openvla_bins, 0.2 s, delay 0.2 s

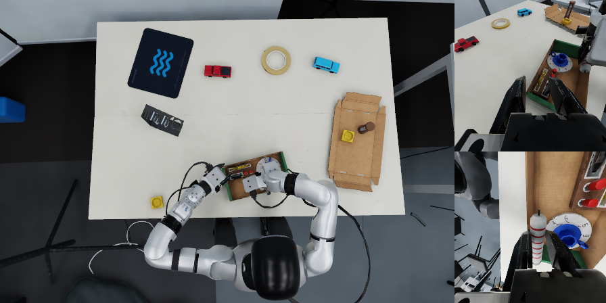R 147 124 1143, 5 35 94, -25 -90 35, 22. L -4 65 1103, 64 -50 58, 66 75 -9, 36. Camera 1222, 0 -11 -99

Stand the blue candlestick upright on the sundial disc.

128 128 128 128 128 128 0 128 128 128 128 128 128 111
